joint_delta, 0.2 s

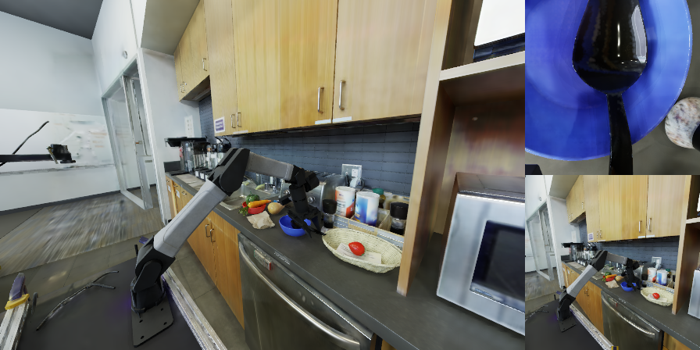R joints -7 139 121 -54 1 -82, 530 -113 50, 31 -6 -95, 91 -26 31, 43. Camera 10 -450 397, 61 77 -19, 78 -63 -3

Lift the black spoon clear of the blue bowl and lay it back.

R500483510474500500499
